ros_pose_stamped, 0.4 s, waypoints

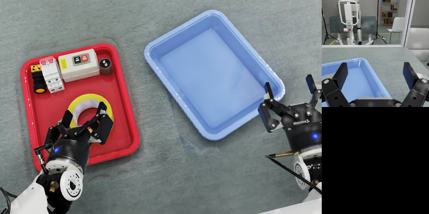R 434 -323 201, 100 -6 -2, -6 -100 3, 88. L 495 105 147, 88 -36 -32, 19 87 -45, 88. Camera 111 31 991, 38 -9 -92, -24 -97 0
right_pose: {position: {x: 0.4340, y: -0.3233, z: 0.2011}, orientation: {x: 0.713, y: -0.010, z: 0.700, w: 0.029}}
right_gripper: {position: 0.0882}
left_pose: {position: {x: 0.4950, y: 0.1052, z: 0.1475}, orientation: {x: -0.044, y: 0.812, z: -0.248, w: 0.527}}
left_gripper: {position: 0.0882}

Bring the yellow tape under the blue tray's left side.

left_pose: {position: {x: 0.4791, y: 0.1695, z: 0.0890}, orientation: {x: -0.076, y: 0.891, z: -0.156, w: 0.420}}
